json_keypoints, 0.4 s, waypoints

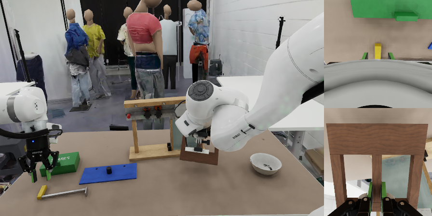R 501 -175 146, 62 -14 -77, 26 96 4, 17. L 391 454 52, -36 -7 -93, 19 -98 0, 47. Camera -268 -27 581, 93 1 -37, -1 -100 -4
{"right": {"points": [426.1, -158.4, 238.2, 496.3, -192.7, 145.3, 505.9, -157.4, 146.7]}, "left": {"points": [434.8, 462.7, 163.7, 397.7, 421.7, 52.1, 384.7, 487.3, 52.3]}}

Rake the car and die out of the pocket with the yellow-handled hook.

{"right": {"points": [447.4, -217.7, 242.2, 497.0, -244.4, 135.8, 504.1, -225.7, 136.3]}, "left": {"points": [433.8, 462.4, 164.1, 397.5, 421.9, 52.1, 384.9, 487.0, 52.3]}}
